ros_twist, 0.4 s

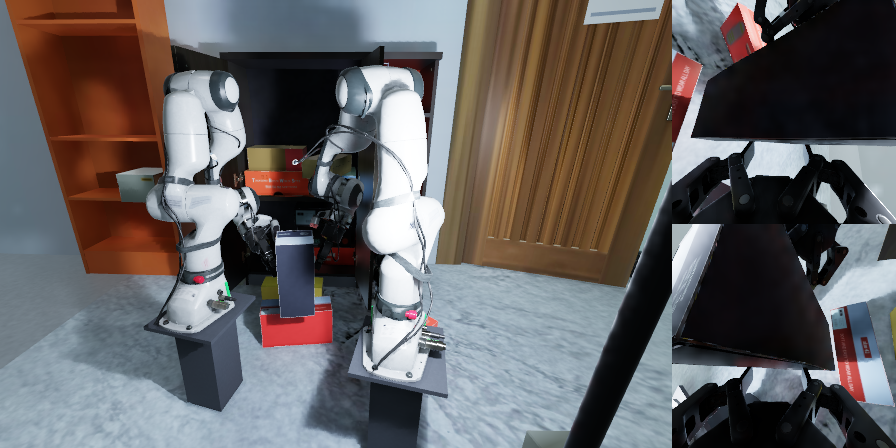R 217 6 400, -54 28 -79, 83 35 -44, 74. L 162 141 397, -47 -70 -53, -54 -25 80, 74. Camera -730 -333 921, 91 26 -33, 27 -96 1

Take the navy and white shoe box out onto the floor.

right_twist: {linear: {x: -0.028, y: 0.002, z: -0.132}, angular: {x: -0.02, y: 0.09, z: 0.06}}
right_gripper: {position: 0.074}
left_twist: {linear: {x: -0.033, y: -0.007, z: -0.132}, angular: {x: -0.01, y: 0.09, z: 0.02}}
left_gripper: {position: 0.074}
